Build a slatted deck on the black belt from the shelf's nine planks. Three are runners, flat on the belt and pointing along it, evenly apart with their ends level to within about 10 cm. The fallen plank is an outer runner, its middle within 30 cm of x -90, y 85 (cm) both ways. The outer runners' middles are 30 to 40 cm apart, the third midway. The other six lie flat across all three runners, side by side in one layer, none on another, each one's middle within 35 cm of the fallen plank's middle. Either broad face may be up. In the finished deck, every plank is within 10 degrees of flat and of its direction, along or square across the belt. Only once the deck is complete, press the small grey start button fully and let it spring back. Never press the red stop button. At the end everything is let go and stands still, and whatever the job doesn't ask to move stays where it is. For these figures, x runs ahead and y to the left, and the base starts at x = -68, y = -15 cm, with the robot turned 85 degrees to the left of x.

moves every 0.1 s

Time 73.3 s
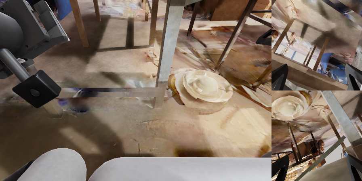C545 R575535316499563578413461530090e613562226 L452534316501563578414540469089e414562226

R500491500499500500500 L500491500499500500500 B500500498
R500484500497501500500 L499483500498499501500
R501477500497501500494 L499476500497499500500
R501477501497501500494 L500477500497500500500
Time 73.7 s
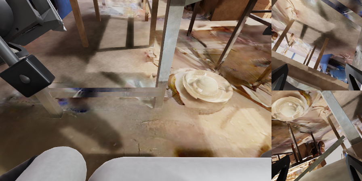C545 R575529316498565576413462531085e615557230 L452528316501565576414539468089e411558230

R501477501496501499493 L500477500497500500500
R500478500496500499500 L500477501
R500478500496500500495 L500477501497499501500
R500478500496501500500 L500478500497499501500
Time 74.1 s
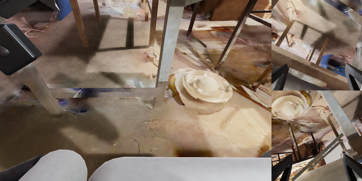C545 R575520315498567574413463532078e618550234 L453519315502567575413538468089e409550235

R501479501495501500495 L500479501495500500500
R501478502495501500500 L498477502495499500500
R502475502495502500495 L498472500496499500500
R503473501495502500500 L499473501498500500500
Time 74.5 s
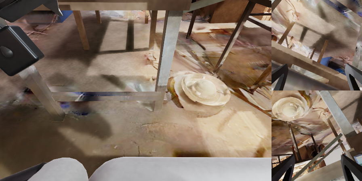C545 R574521317497570571413463532071e617548236 L452520317502570572414538466089e409548235

R503482500496502499500 L498480500496499501500
R502481499496502499500 L498480499496498501500
R502478500495502499500 L498477499496498501500
R502475500495501499493 L499475500498500501500
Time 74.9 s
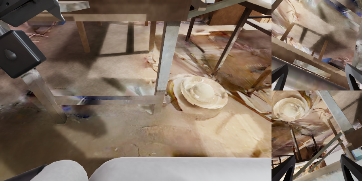C546 R575528319497572570413464533070e619553237 L453528319502571570414537465089e411553236

R502483500496501499493 L498482499496499502500
R502483499495502498500 L498482498496498502500
R501479499495501498500 L499478498496499502500
R501475499496501499500 L499475499498499500500
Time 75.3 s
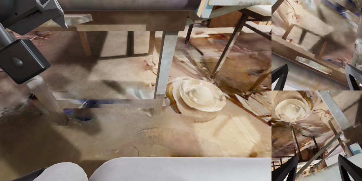C546 R576532316497574567414465536063e618554232 L454531316503574567414536464089e411554233

R501483499496501499500 L498482499496498501500
R502482499496502498493 L498481499496499501500
R501480499495501498493 L498478499496499501500
R502475500495501499493 L498474500498499500500
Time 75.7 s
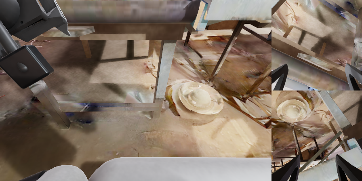C545 R578532315497576564414466537055e620552230 L456532315503576564414535463089e413552231

R502483500496501499500 L498482499497499502500
R502482499496501498500 L498482498496499502500
R502478499496501498500 L498478499496499501500
R501476500496501498500 L498474499496499501500
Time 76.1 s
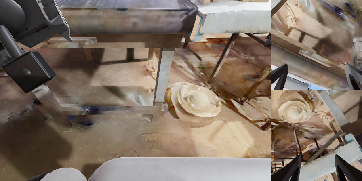C546 R572538316497578562414466539053e613555230 L449538317503579562414533462089e406555233

R501476500497501499493 L499474500498499500500
R502483499496501498493 L499481499496499502500
R502482499495501498500 L499481499496499502500
R501480499495501498500 L498477499496499502500
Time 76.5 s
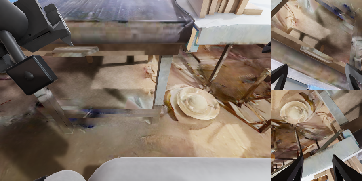C546 R575541314498580560414468540045e616556228 L453541315504580559414533461089e410556230

R501476500497501499500 L500475499498499501500
R501484500495501498500 L499482499496499502500
R501483499495501498493 L499482499496499502500
R502479499495501498493 L499479499495499502500
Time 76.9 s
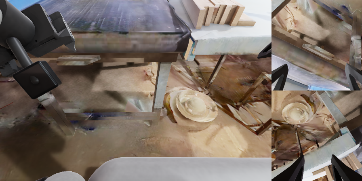C546 R577538314498582557414469541040e618549227 L455537315503582557413531461089e411549230

R502475500498501500493 L498475500498499501500
R502483499496501498500 L498483499496499502500
R501483499495501498500 L498483498496499502500
R501479499495501498500 L498478498496499502500
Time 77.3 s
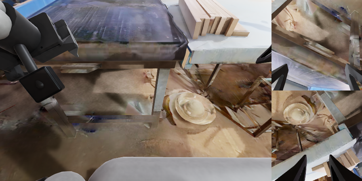C546 R576544316497584554414470541035e617553229 L454544317503584554414529459089e411553231

R502475500497501500500 L498474500498499500500
R502484499496501498500 L498482499496499501500
R502483498495501498493 L498482499496499502500
R501479498495501498493 L498478498496499502500
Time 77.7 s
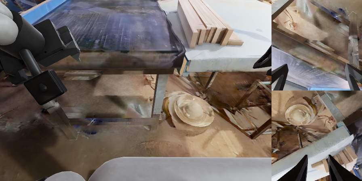C546 R575546314497586552414472542030e616552227 L452546314503586551414528458089e410552228

R502475499498501500493 L497474499498499500500
R502483499496501498500 L497482498496499501500
R501483499495501498500 L498482499496499502500
R501479499495501498500 L498478498496499502500
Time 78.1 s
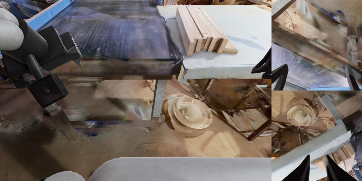C545 R573547319497587549414473543024e614550232 L450547320503587548414527457089e408550233

R501475499498501499500 L498474499499499501500
R502483498496501498500 L498482499497499502500
R502483498495501498493 L498482499496499502500
R502479499495501498493 L498479498496499502500
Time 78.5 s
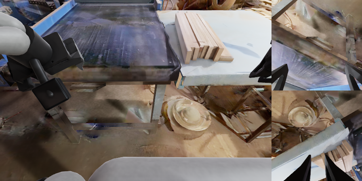C546 R576556315498589546414474545019e617557228 L454556316503589546413525457089e411556230

R501475500498501499493 L498474499498499500500
R502483499496501498500 L498483499496499501500
R502483498495501498500 L498482498496499502500
R501479498495501498500 L498477498496499502500
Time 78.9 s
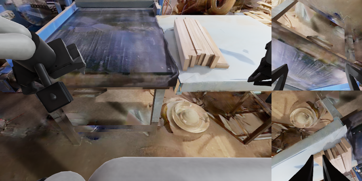C545 R580560319498590543414476545014e621558231 L458560320503590543413523456089e414557233

R502475499498501499500 L497472499496499501500
R502483498496501498500 L497482499497499501500
R502483498495501498495 L498481498496499502500
R501478499495501498495 L499477498496499502500
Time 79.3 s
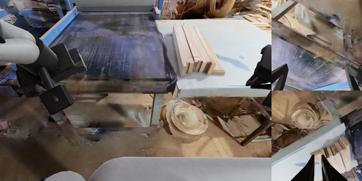C545 R577560317497591541414477545009e619555230 L454560317502592540414522454089e412554230

R502473499495501498500 L498473499496499501500
R502475500497501500500 L499475500498499500500
R503482498495501498500 L498481499496499502500
R502485498495501497494 L498484498496499502500
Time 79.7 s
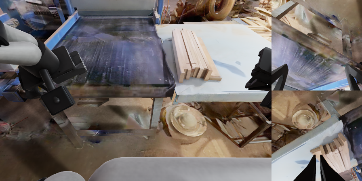C546 R579564319497592538414478547003e620557231 L456564320503593537414521454089e413556234

R501484498496501497494 L499483498496499502500
R501487499497501498500 L498486499
R502494499 L498493499
R502500499 L499499499
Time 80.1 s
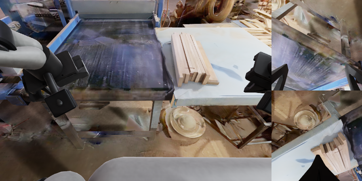C545 R577567320498593536414480547000e618557232 L454567321502594535414520453089e411556234

R502502499
R501502499 L499501499
R502502499
R501501499
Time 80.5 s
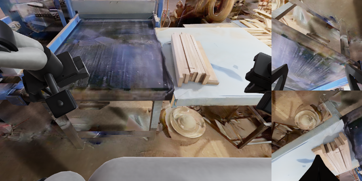C545 R578567319499593536414481548000e618557232 L454568320501594535414519453089e411556234

hold
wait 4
B505499500
B510498500
B514497500
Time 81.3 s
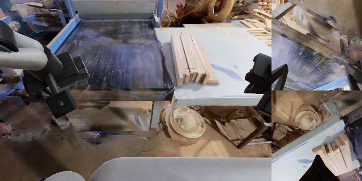C545 R578568320499594535415481548000e618557233 L454568321501594535414518453089e411557235

B518497500
B519496500
B519496500
B519496500
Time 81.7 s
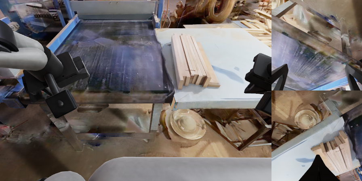C545 R579568318499594535414481547000e620557231 L454568317501594535414518452089e413557230

B519496500
B519496500
B519496500
B519496500
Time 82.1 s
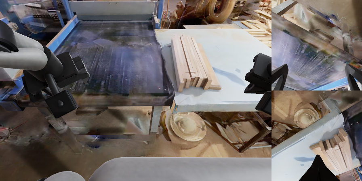C546 R578567318499594535414481547000e620556231 L454567317500594535414518451089e413555230

B519495500
B519495500
B520495500
B520496500
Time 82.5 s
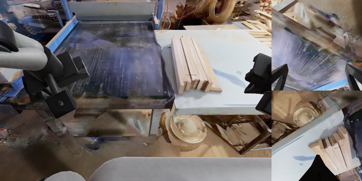C546 R580571316499594535414481548000e620561229 L456571317501594535414518453089e414560231

B520496500
B519496500
B519496500
B519496500
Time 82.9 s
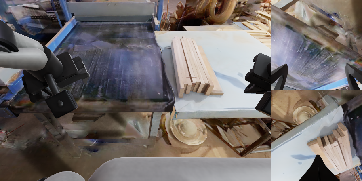C546 R579570319499594535414481548000e620559232 L455570319501594535414518452089e413559233

B519496500
B519496500
B519495501
B519495501
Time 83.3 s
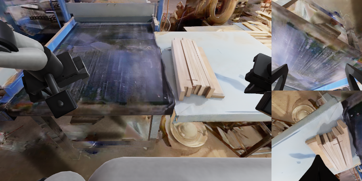C545 R579569318499594535414481548000e619559231 L454569319501594535414518453089e412558232

B520495500
B520496500
B520496500
B519496500
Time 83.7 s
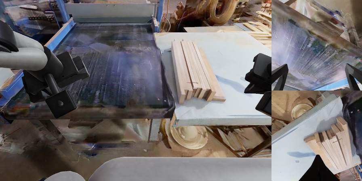C546 R577566316499594535415481549000e617556228 L453566317501594535414518453089e410555231

B519496500
B519496500
B519496500
B519495500
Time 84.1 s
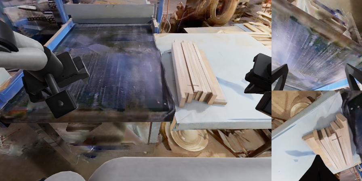C545 R579570318500594535415481549000e619560231 L455570320501594535414518453089e412559234

B519495500
B519495500
B520496500
B520496500
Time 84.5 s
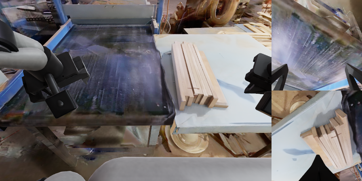C546 R576568315499594535414481548000e616557228 L452568315501594535414518452089e410557229

B520496501
B519496500
B519496500
B519496500
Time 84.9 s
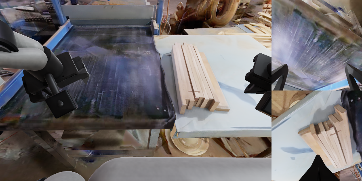C546 R579570317499594535414481548000e620559230 L455570318501594535414518453089e413558232

B519496500
B519495500
B519495500
B519495500
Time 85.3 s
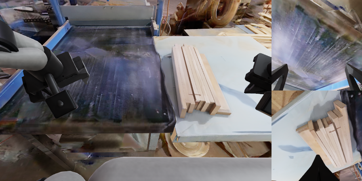C545 R577567318499594535415481548000e617556231 L453567319501594535414518453089e411555233

B519496500
B520496500
B520496500
B520496500
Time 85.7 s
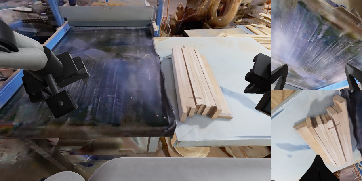C545 R579568318499594535414481548000e620557231 L455568318501594535414518452089e413556231

B519496500
B519496501
B519496501
B519495500
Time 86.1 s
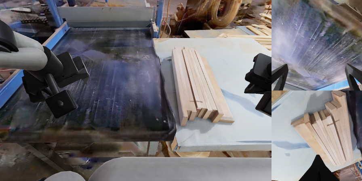C545 R577567319499594535414481548000e618557232 L453567319501594535414518452089e411556233

B519495500
B519495500
B519496500
B520496500
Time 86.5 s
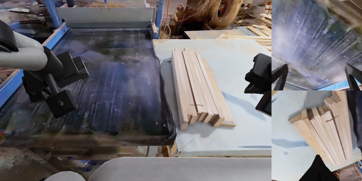C546 R581572318499594535415481549000e621561231 L457572320501594535414518453089e414561234

B520496500
B520496500
B519496500
B519496500
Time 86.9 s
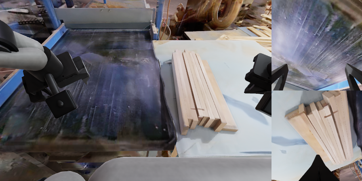C546 R578569317499594535415481548000e618558230 L454569319501594535414518453089e411558232

B519495500
B519495500
B519495500
B519496500
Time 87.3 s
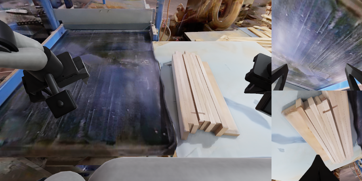C545 R578569317499594535414481548000e618558230 L453569317501594535414518452089e411557231

B519496500
B520496500
B520496500
B520496500
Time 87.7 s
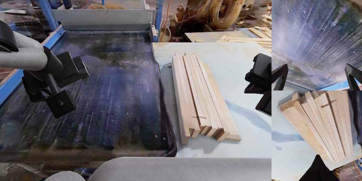C546 R583567320499594535415481548000e623557233 L459567321501594535414518453089e416556235

B519496501
B519495501
B519495500
B519495500
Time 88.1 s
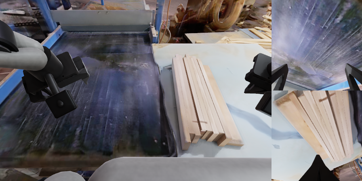C545 R579568316499594535414481548000e619557229 L454568316501594535414518452089e412557230

B519496500
B519496500
B519496500
B519496500
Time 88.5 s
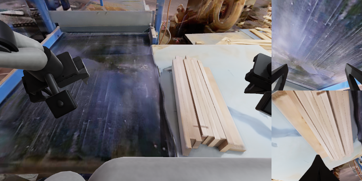C546 R574570313500594535415481549000e614560225 L450570314501594535414518453089e407559228

B520496500
B520496500
B520496500
B519495501
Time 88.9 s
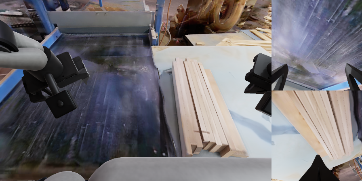C545 R579569317499594535414481548000e619559231 L454569317501594535414518452089e413558231

B519495500
B519495500
B519496500
B519496500
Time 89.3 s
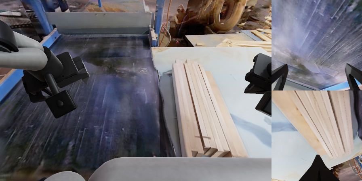C545 R579567316500594535415481549000e618557228 L455568318501594535413518454089e412556233

B519496500
B519496501
B515496501
B510497500
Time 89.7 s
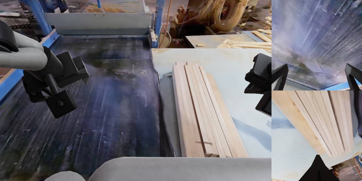C545 R578565313499594535415481548000e618554225 L454565314501594535414518453089e411553227

B505498500
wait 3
Le500500500
L498499502500500499500e500500500
L496498504501499499500e500500501
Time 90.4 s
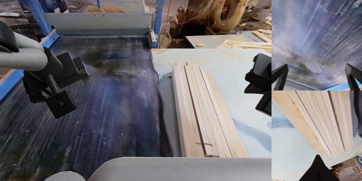C545 R578565312499594535415481548000e618554225 L453565313501594534414518452089e411554227

L494497507501498498500e499501502
L493495510502498497500e499501504
L491494513502498496500e499501505
L489492515503497496500e498502506
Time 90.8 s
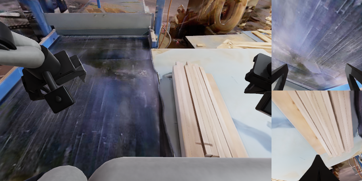C545 R578565312499594535415481548000e618554225 L451566317504594534416521450089e411554229

L487492517504497495500e498502507
L487492518504497494500e498502507
L486491520504497493500e498502509
L486491521504497493500e498503511
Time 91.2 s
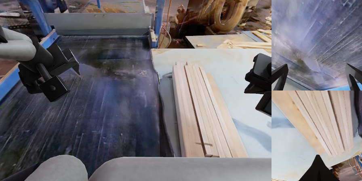C545 R578565312499594535415481548000e618554225 L446565324510593537420529447089e410556232

L487491522504497493500e498503512
L487490523504497493500e498502513
L489491524504498492500e498502514
L490491525504498491500e498502516
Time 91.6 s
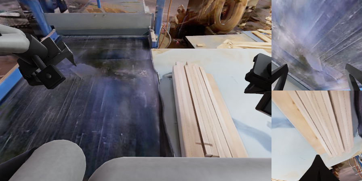C545 R578565312499594535415481548000e618554225 L442564332519590539426539446089e409557237

L492492526504499491500e499502517
L495491527505500492500e499501519
L499492527504500492500e500501520
L504492527503501491500e500500521
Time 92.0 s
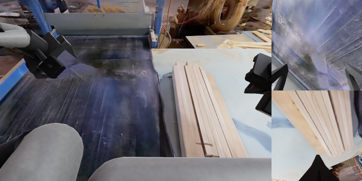C545 R578565312499594535415481548000e618554225 L441565342529586541431549446089e409558244

L507492527503502491500e501498522
L511492526504504492500e501497523
L517492525503505493500e502495524
L522493524502506493500e503494525
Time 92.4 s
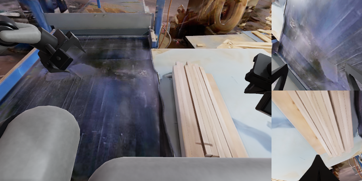C545 R578565312499594535415481548000e618554225 L448566351541582539434557451089e410558253

L526493523502506494500e504492526
L530493521502507495500e505490526
L534494518501509497500e506488526
L537494515501510498500e507486527
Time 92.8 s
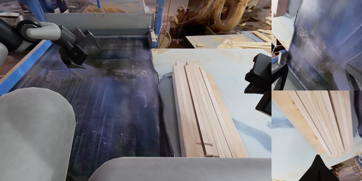C545 R578565312499594535415481548000e618554225 L461567358550580533432560458089e412554263

L540494512501510499500e508484525
L542496508501511500500e508483524
L542498504501511501500e509481523
L541499501500511502500e510480522
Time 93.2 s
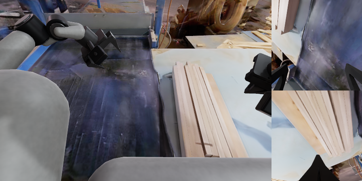C545 R578565312499594535415481548000e618554225 L479569359554581523426559468089e415549272

L540501497500512504500e511479521
L538503494501512505500e511478519
L535505491501512506500e511477517
L530507489500511507500e512476515
